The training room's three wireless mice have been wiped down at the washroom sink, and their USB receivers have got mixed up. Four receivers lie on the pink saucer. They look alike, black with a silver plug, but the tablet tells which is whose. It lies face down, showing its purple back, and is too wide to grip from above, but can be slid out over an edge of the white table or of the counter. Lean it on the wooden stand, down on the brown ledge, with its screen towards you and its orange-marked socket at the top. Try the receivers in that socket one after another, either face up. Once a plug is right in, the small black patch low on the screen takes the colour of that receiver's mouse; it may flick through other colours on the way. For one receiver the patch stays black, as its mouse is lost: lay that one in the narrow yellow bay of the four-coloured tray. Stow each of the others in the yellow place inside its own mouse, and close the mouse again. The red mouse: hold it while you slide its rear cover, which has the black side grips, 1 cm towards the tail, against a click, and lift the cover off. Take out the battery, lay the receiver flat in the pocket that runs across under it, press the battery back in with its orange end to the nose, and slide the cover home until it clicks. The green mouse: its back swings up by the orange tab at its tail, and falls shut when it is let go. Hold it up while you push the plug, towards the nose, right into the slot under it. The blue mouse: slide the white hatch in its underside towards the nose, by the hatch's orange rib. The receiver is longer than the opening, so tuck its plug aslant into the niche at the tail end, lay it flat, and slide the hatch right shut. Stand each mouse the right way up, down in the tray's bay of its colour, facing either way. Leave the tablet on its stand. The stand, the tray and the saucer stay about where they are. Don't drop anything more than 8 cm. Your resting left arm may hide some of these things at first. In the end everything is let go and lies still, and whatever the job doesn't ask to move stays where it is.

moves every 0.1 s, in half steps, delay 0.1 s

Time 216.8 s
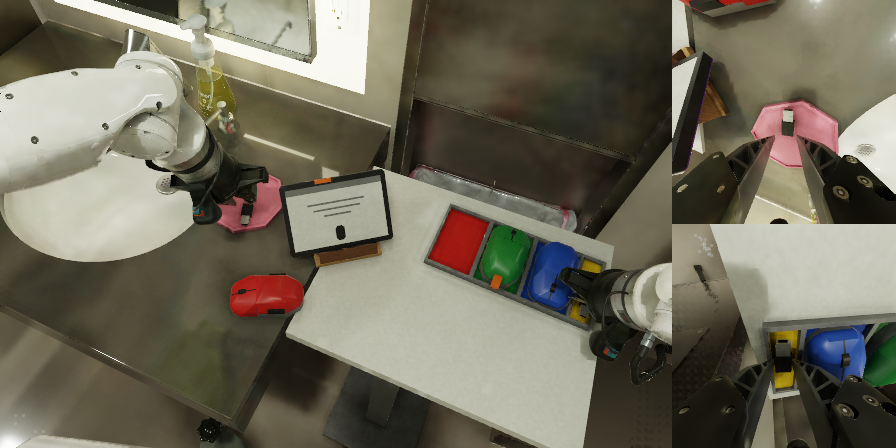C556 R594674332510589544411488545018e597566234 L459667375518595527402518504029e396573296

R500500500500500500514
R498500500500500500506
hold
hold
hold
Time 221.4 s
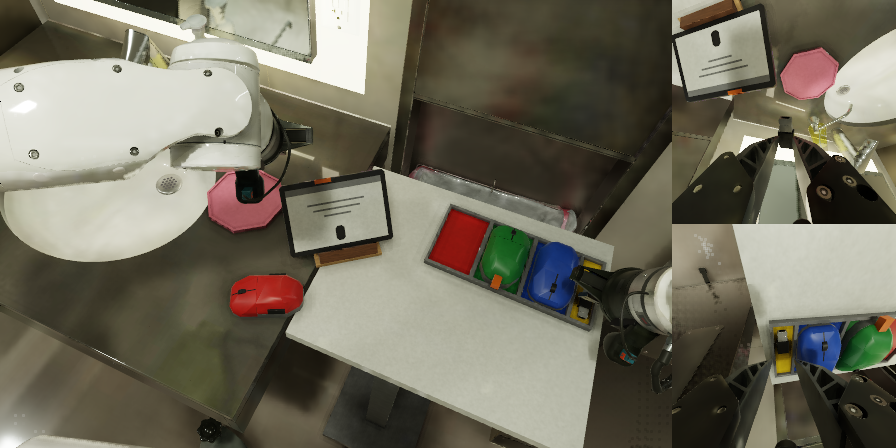C556 R593664328510589544411488545024e596564225 L472631376497576565400499497017e405558294

L528500514533488503490
L539516520534490499490
L545540516524496496490
L544546514517500493490
L535540515513500492490e547516517
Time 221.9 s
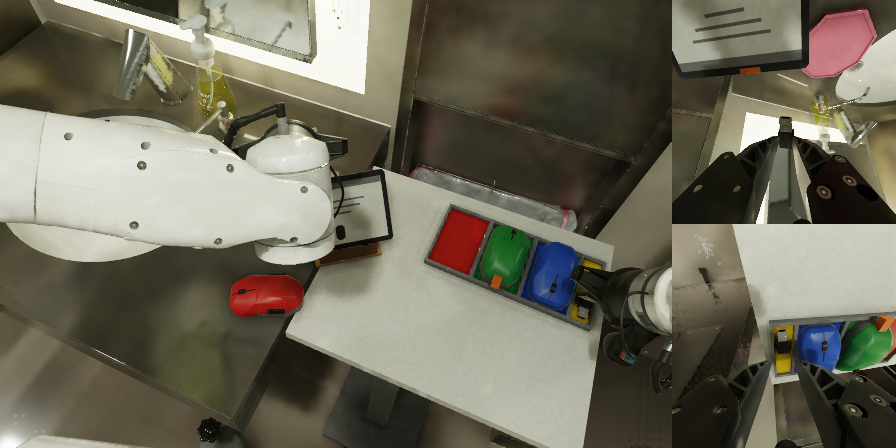C556 R593664328510589544411488545024e596564225 L482633380491555583401501488017e419558299

L530532512509500495490e542510512
L513514508506500497490
L510514501504500497490
L514516496
L515522494502502500490
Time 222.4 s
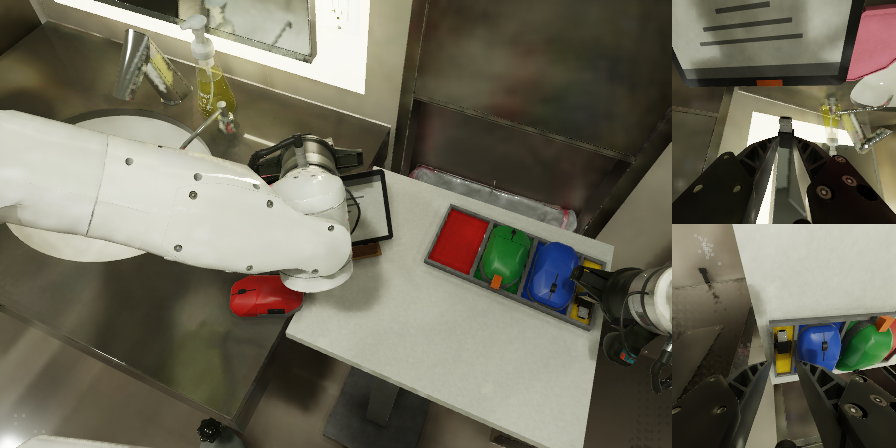C556 R593664328510589544411488545024e596564225 L487639382493550586401506488017e426561302

L510514499504500497490
L508514499
L510512499502502500490
L510512499
L512512496502500498490
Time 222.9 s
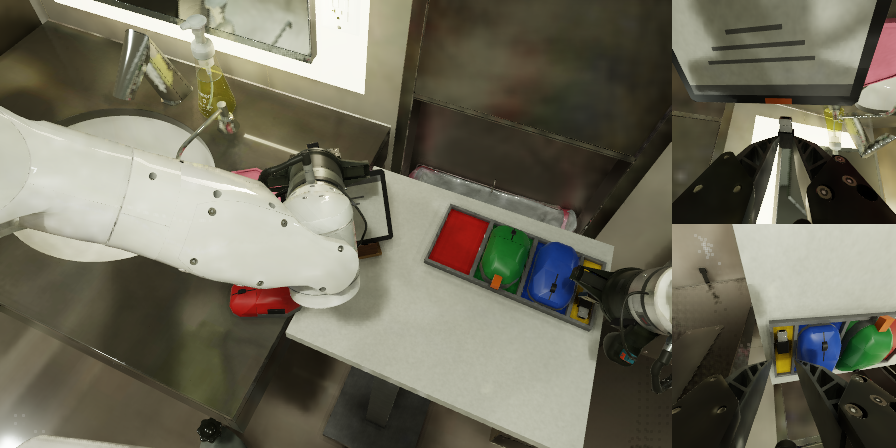C556 R593664328510589544411488545024e596564225 L489643381494548587401507489017e429563303

L508508497
L502504500
Le506492497
Le506492497
L502496502
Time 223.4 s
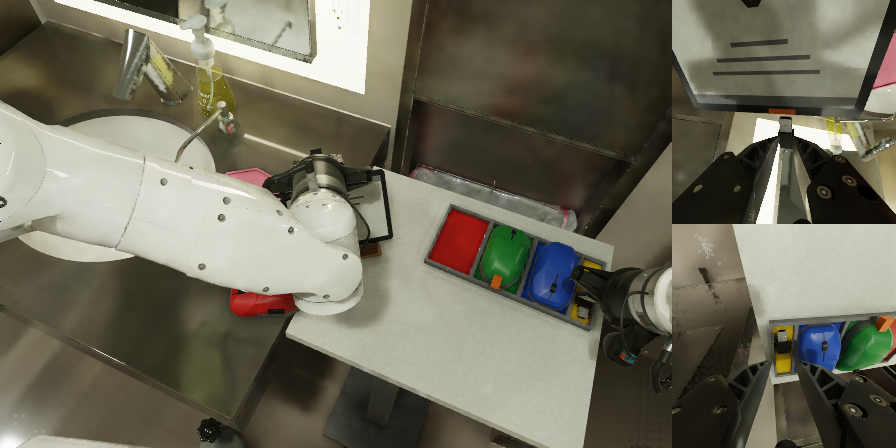C556 R593664328510589544411488545024e596564225 L490645381494548588401508489017e431564303

L502496502
hold
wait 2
L501504496500502500490
L505508493502506500490
L505508491
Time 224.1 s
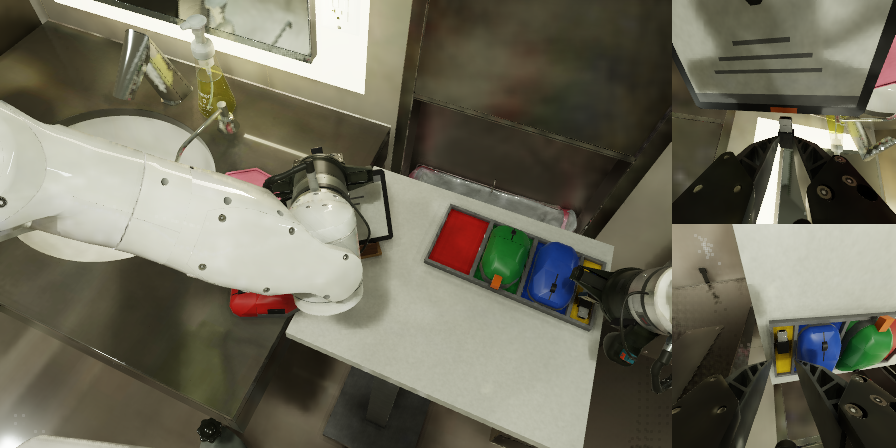C556 R593664328510589544411488545024e596564225 L491645381495547588401509490017e431564303

L501510492
L501508492
L501508494
L501508496
L501508496
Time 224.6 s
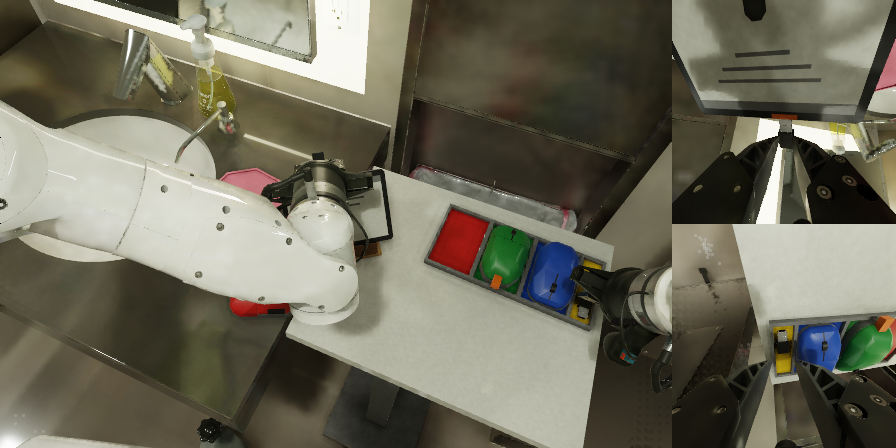C556 R593664328510589544411488545024e596564225 L491646380496547588401509491017e431564303

L503508493
L503506493
L501504496
L500502498
hold
L502502498
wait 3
L501506494
L502510490
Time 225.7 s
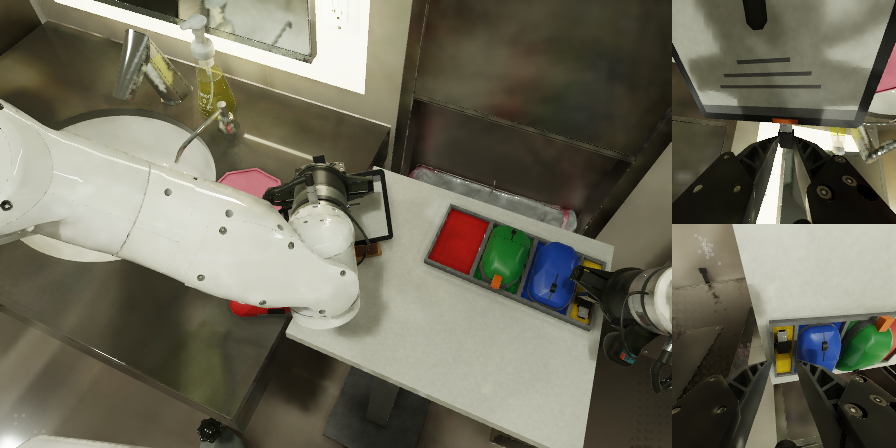C556 R593664328510589544411488545024e596564225 L491647379496547588401509491017e432564304

L503508492
L503508493
L503510492
L503510492
L501504496
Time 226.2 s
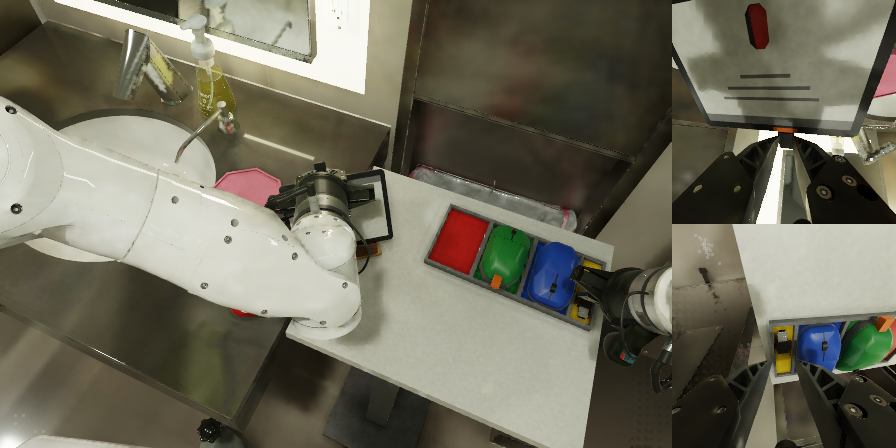C556 R593664328510589544411488545024e596564225 L492649377496547588401509491017e433565304

hold
hold
hold
L500502498498500500514
L500502498498500500514
L500500500500500500511
